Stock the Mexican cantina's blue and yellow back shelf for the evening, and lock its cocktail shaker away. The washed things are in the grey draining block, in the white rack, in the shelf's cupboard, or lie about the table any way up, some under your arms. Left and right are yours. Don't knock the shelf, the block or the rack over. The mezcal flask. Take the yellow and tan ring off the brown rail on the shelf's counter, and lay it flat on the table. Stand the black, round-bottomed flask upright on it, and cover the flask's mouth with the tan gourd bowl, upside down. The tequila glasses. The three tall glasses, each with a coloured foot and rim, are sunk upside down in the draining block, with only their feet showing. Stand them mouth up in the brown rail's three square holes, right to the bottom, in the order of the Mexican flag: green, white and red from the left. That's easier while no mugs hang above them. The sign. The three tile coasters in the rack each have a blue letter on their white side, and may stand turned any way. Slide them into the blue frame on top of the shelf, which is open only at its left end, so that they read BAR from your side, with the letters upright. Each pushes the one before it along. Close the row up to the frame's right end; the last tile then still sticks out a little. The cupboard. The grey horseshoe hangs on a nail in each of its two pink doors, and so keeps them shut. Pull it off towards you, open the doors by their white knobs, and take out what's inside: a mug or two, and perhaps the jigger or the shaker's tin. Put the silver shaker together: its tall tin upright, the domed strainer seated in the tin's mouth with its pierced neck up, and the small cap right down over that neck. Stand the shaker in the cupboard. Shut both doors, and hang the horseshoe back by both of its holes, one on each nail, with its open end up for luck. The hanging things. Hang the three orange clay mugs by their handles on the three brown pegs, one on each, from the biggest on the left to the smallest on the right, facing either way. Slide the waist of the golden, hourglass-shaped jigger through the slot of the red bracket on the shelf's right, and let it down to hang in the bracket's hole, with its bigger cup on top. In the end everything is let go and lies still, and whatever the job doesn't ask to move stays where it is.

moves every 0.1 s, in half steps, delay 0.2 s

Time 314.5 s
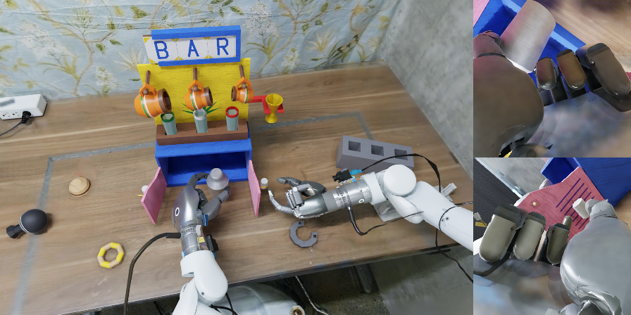C555 R522675355420498560560491579028e608613283 L483675355556550566420512559053e456644208

R492510500509486490500 L501494504
R498508498504492493500 L501494504
L502492502
L502492502
L500492502
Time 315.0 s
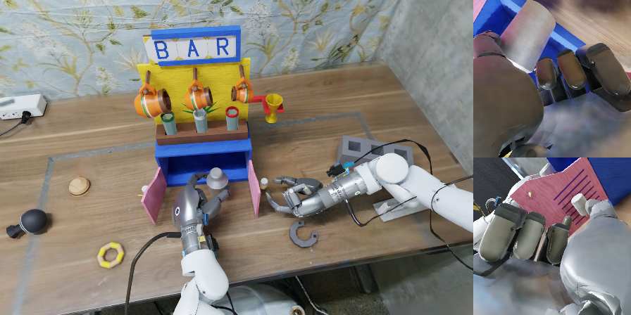C555 R520677356415500553552483584028e604609291 L483675356556550566420512558053e457644208

L500492502
L500492502
L500492502
L500492502
L500494502
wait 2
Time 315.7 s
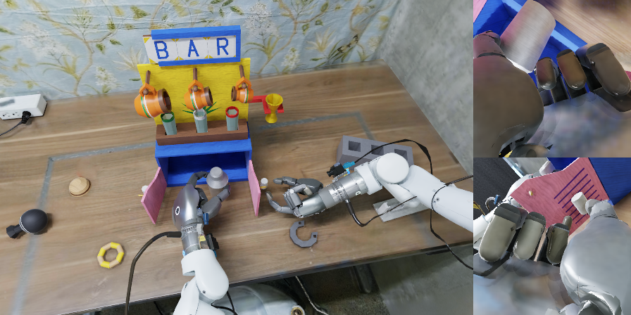C555 R520677355415500552552483584028e604609291 L483674356556550567420511558053e457644209

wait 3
L499500514496500501490
L498500528490500500490
L498498543494500501490
L497498549
L495506548
L494506546
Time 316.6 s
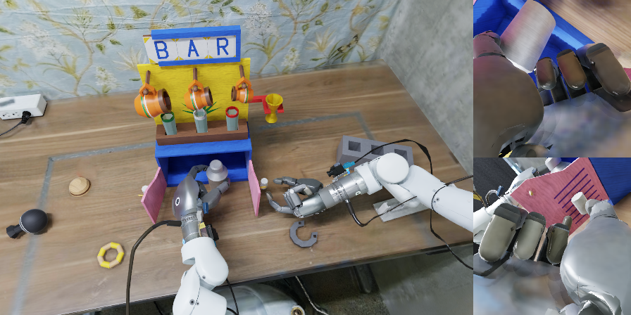C555 R520677355415500552552483584028e604609291 L483674363555552565420513558053e457644215

L497504530
L498504526
L498506526
L496504528
L497502520
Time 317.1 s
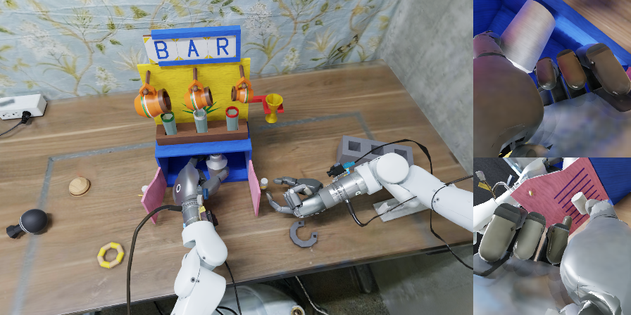C555 R520677355415500552552483584028e604609291 L481674372555552565419513558053e458644224

L501506515
L501508515
L499508514
L497508514
L497508514
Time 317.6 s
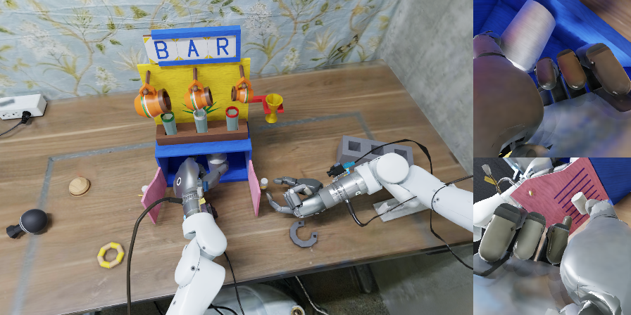C555 R520677355415500552552483584028e604609291 L481675376555552565420513558053e458643228

L498506510
L499504506
hold
hold
hold
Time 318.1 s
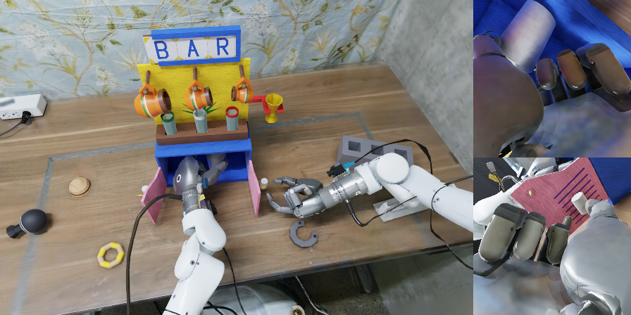C555 R520677355415500552552483584028e604609291 L481676378555552565420513558053e458643230

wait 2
L500506500
L500510500
L500512498
L500514500
L500510500
L498510498
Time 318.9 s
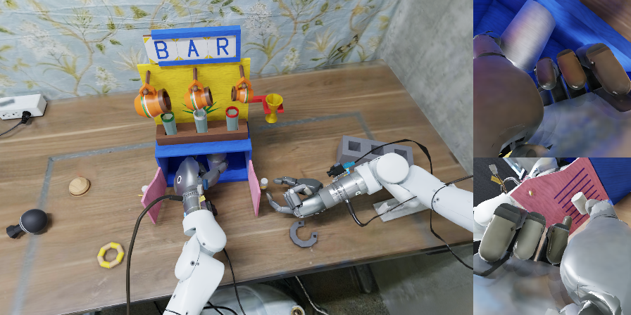C555 R520677355415500552552483584028e604609291 L481677378555552565420513558053e458643230

L500500500500500500490
hold
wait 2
L500500500500500500522
L498500500500500500522
L487490485500500500518
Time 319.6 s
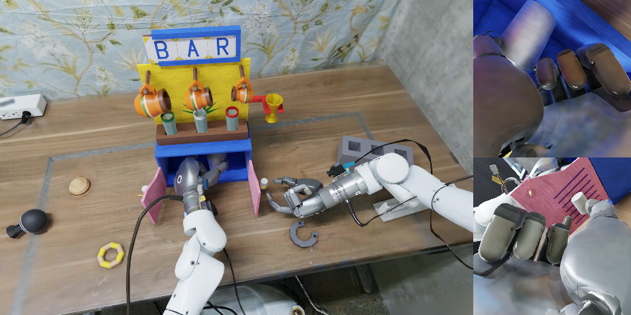C555 R520677355415500552552483584028e604609291 L481677378555552565420513558053e457643230

L476482470
L469480448
L472478436
L479482440
L484484437
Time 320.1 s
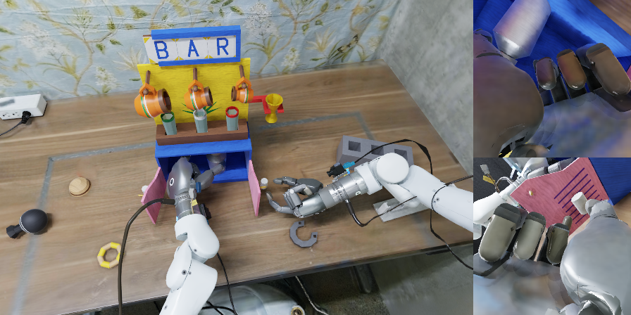C555 R520677355415500552552483584028e604609291 L476671371555551566420512558070e455644222

L487486429500498500500
L489488424
L494496447
L492494447
L490488436500498502500
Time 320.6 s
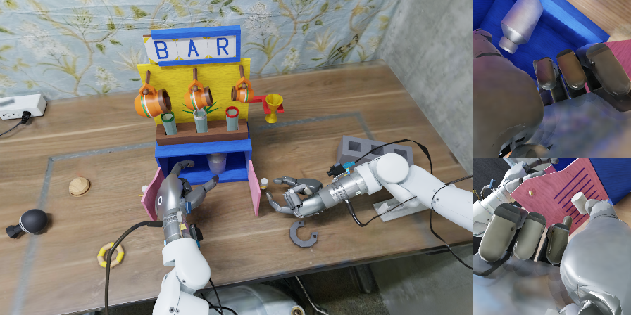C555 R520677355415500552552483584028e604609291 L473666356555550567419512558070e452644206

L489488424
L494494447
L485490449498502500500
L475482441500506502500
L471480432500510502500
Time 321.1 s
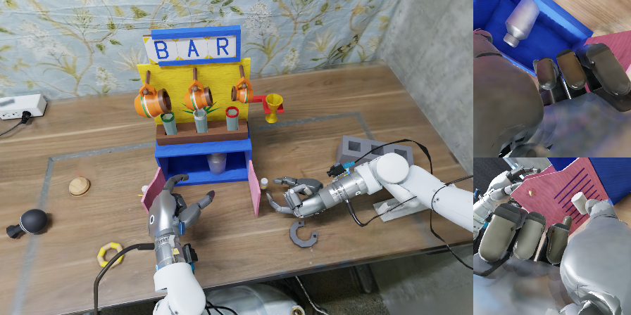C555 R520677355415500552552483584028e604609291 L471662343555550567419511558070e449641193

L482490455498506502500
L461482473497518503500
L444470477499532504500
L415462495502534509500
L420468510500536510500
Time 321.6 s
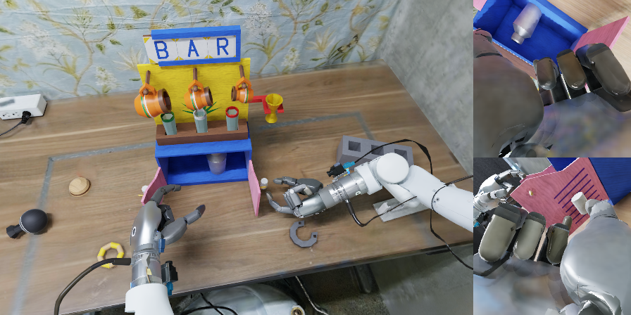C555 R520677355415500552552483584028e604609291 L463655333566551555432511572070e434635186

L420472525500536510500
L419472533502536511500
L420476537502536509500
L421478539500534508500
L423478540500534508500
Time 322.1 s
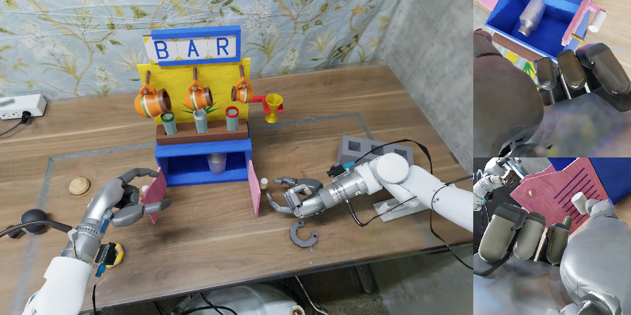C555 R520677355415500552552483584028e604609291 L449648337578553532458508590070e414628194

L425478540500536508500
L425484542498536508500
L426490545496536509500
L439520543488526509500
L449546544481516510500
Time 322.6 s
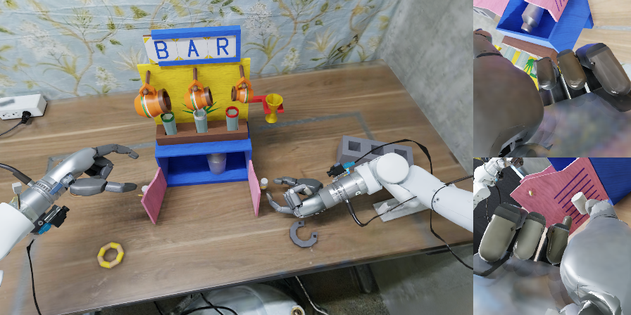C555 R520677355415500552552483584028e604609291 L433643346581558504490507599070e402622218

L469550530482510508500
L490556518482498506500
L504568509482488506500
L513578499480486506500
L512556494485492505500
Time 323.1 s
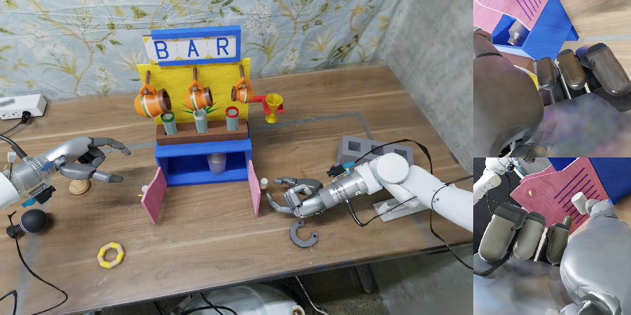C555 R520677355415500552552483584028e604609291 L426654353577564493493520598070e400618236

L509544496489492504500
L509542498491492504500
L510544494489492504500
L507536495489494502500
L507528495491496502500
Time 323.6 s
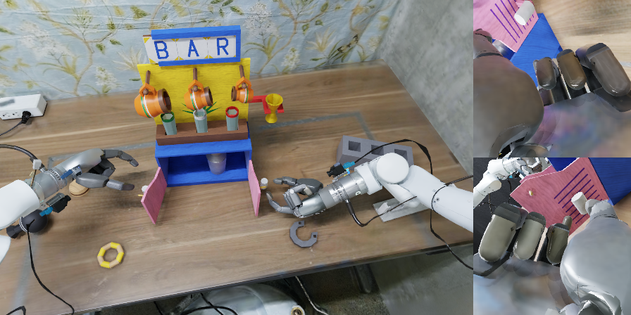C555 R520677355415500552552483584028e604609291 L429665353575565493484529594070e401620233

L505526497493496503500
L505524497496496501500
L503524495496496501500
L503524495494496501500
L503524495493496503500
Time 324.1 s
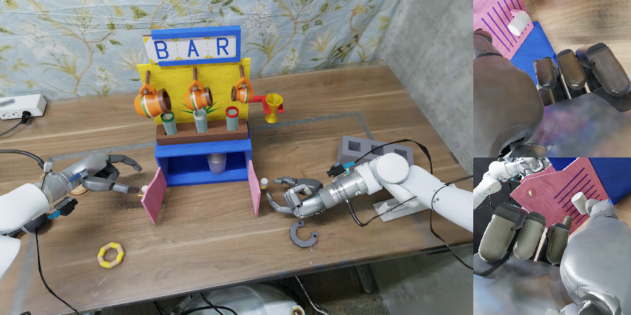C555 R520677355415500552552483584028e604609291 L429670354575566493480532593070e402621232

L503516497
L503510495
L501508496
L499508496
L499508496
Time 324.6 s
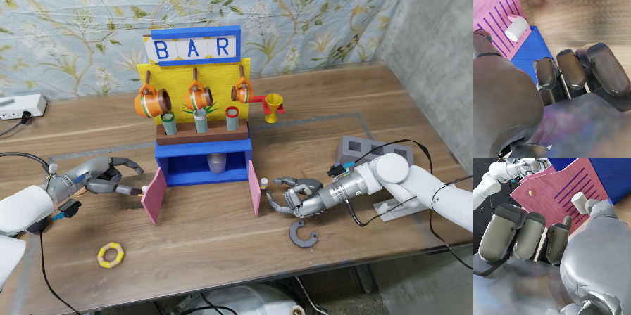C555 R520677355415500552552483584028e604609291 L430671354574567493478534592070e402622231

L499508496
L499508496
L499506496
L499504496
hold
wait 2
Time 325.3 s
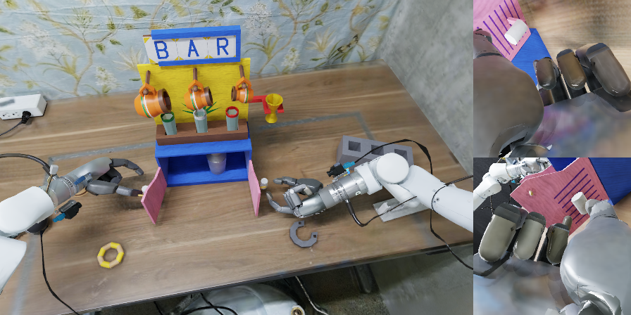C555 R520677355415500552552483584028e604609291 L430672353574567493478534591070e402622231

hold
R479500512 L500502500500500500460
R462502522 L502502500500500500460
R469500518 L502502500500500500482
R479498518 L506506499
R481500518e480488526 L510508500
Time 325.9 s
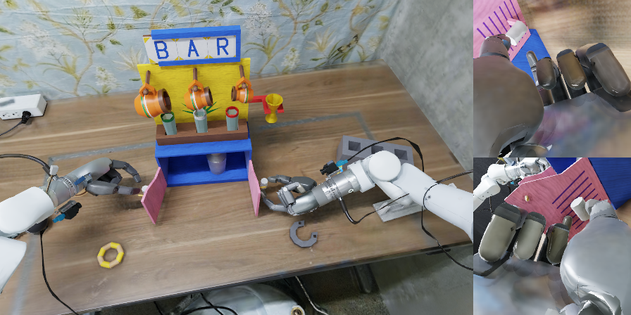C555 R515677358415500552551483584028e601609293 L430672353574567493478534591028e403622231

R483500511e482484525 L517514498
R496506501 L519516498
R503506497 L519516496
L517514498
L513508499
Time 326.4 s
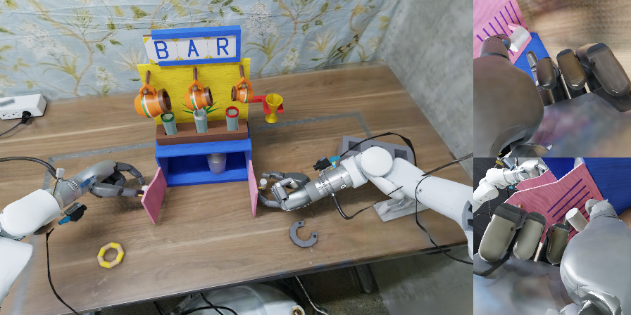C555 R512677360415500552551483584028e598608297 L433675352574567493478535591028e404623230

Re495488513 L513508499
Re494486515 L512510501
R504506499 L515512499
R502506498 L511510498
L506504499
